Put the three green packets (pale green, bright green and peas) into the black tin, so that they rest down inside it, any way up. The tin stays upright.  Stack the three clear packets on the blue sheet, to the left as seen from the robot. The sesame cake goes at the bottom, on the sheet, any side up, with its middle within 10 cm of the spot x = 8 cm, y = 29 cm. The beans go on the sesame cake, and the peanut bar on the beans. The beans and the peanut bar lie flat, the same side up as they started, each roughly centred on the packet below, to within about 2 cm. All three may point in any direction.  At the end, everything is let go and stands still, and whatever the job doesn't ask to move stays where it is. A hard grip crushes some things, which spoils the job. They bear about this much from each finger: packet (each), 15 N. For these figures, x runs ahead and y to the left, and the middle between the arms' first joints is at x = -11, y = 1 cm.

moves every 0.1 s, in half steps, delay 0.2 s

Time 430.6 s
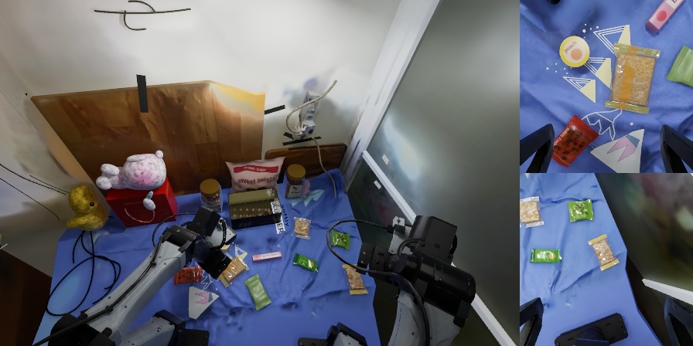C547 R577639304523588541592493463098 L470684325519595524573503432088

R504496499 L517542494498510500500
R502496498 L511518495498506498500
R502496498 L508504497
R502496500 L508500499
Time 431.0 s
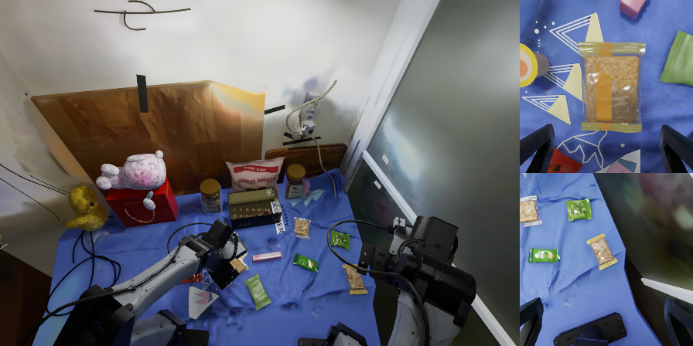C547 R577639304524588540592492462098 L474696322519596519565502424088

R500496500 L508502497
L508502497
L506500497
L504500499
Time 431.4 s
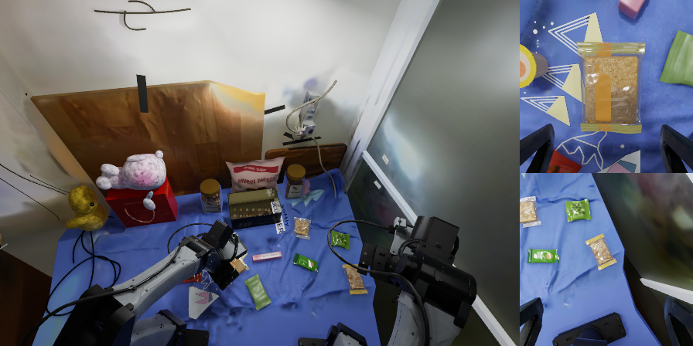C547 R578639304525588540592492462098 L475696323520596519565502424088

hold
hold
hold
hold
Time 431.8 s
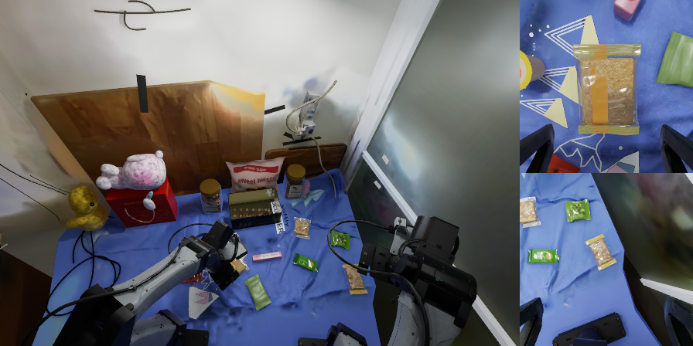C547 R578639304525588540592492462098 L475697322521596519564501423088

L504522503
L506546503500496500500
L506556499495496503500
L502550498495496503500
L503538505498494502495
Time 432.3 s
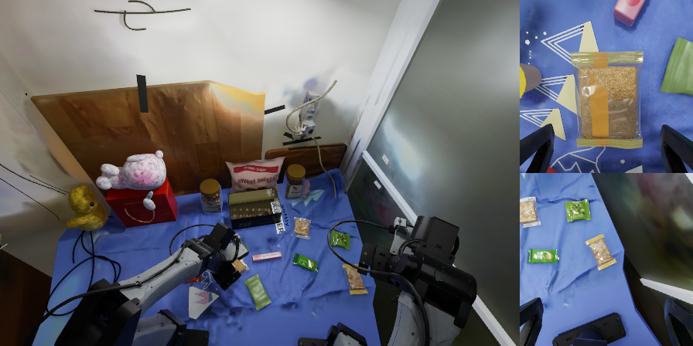C547 R578639304525588540592492462098 L477701323522595520563502422088

L503534506498494502495
L502524502497494504495
L498512500497494504495
L496504501500496502495
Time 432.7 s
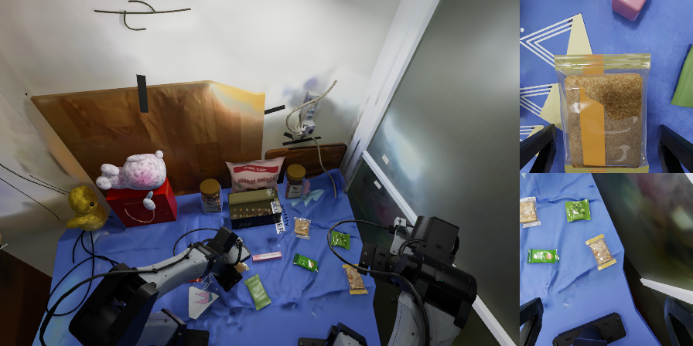C547 R578639304525588540592492462098 L478708324522596519563501422083

L495502503500494502495
L495502503500496502495
L495502503500496502495
L495502503
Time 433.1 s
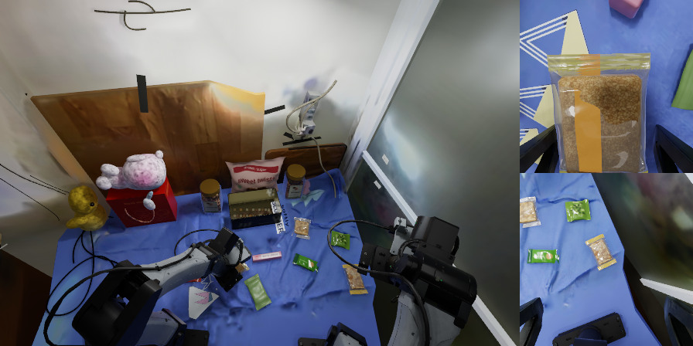C547 R578639304525588540592492462098 L478708324522596518563500422076

L495500503
L495500503
hold
hold
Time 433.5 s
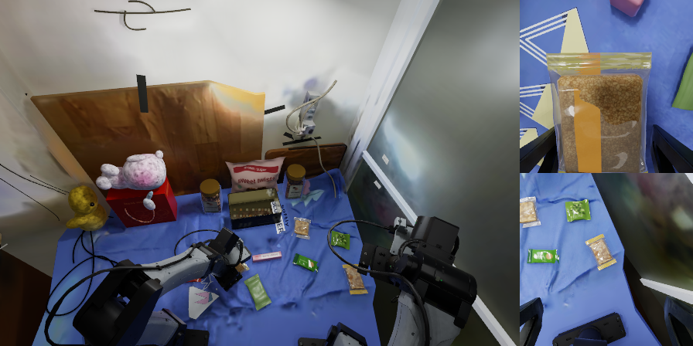C547 R578639304525588540592492462098 L478709324522596518564500423073

L500500502500500500495
L500500500500500500495
L500500500500500500495
L500498500500500500495
L500498500500500500495
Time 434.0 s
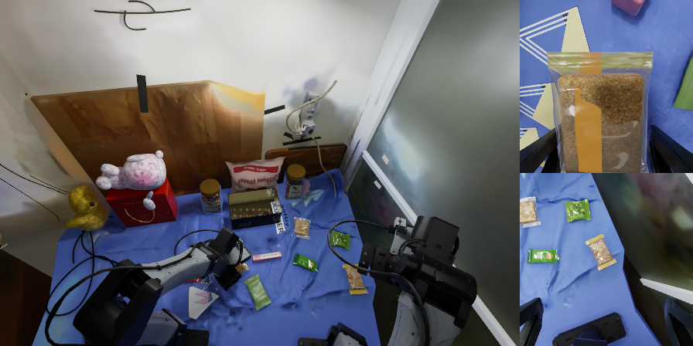C547 R578639304525588540592492462098 L478709324521596518564500423068

L500498500500500500495
L500498500500500500495
L502498500500500500495
L502498500500500500495
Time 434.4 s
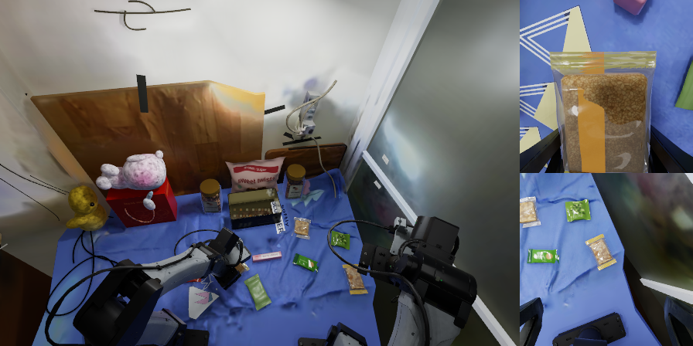C547 R578639304525588540592492462098 L478709324521596518564501423063

L493464491500500500509
L484432482
L461402487506494497500
L449384507515490492500
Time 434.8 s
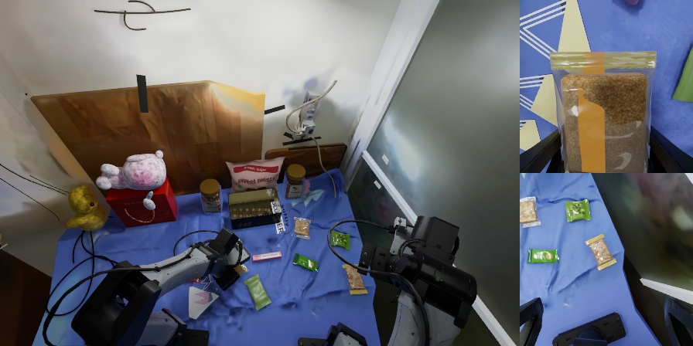C547 R578639304525588540592492462098 L476708320518597515564499423062

L464414515515492492500
L491452519513500494500
L506478515507506495500
L507482511505504497500
